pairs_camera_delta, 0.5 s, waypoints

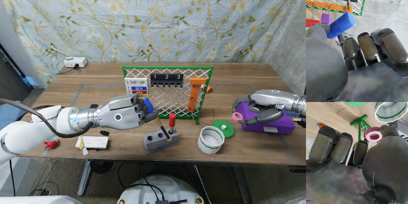R 316 53 566, -38 60 71, 18 80 -58, 33, tips -54 -139 236, -54 -185 237, -22 -139 139, -2 -145 134, 13 -153 126. L -9 29 507, 52 -24 82, 75 -32 -57, 19, tips -50 156 216, -52 188 218, -21 151 135, -3 156 125, 14 163 110. Camera 630, -2 -69 -73

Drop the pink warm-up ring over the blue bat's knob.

R: position x=-87 y=-77 z=-46 rotation rx=+4.2 ry=-9.3 rz=-1.9 grip=-33 thumb thumb_x=+0 thumb_y=+0 thumb_z=+0 index index_x=+0 index_y=+0 index_z=+0 | L: position x=+6 y=-9 z=-10 rotation rx=-30.2 ry=+15.8 rz=-24.0 grip=-19 thumb thumb_x=+0 thumb_y=+0 thumb_z=+0 ring ring_x=+0 ring_y=+0 ring_z=+0
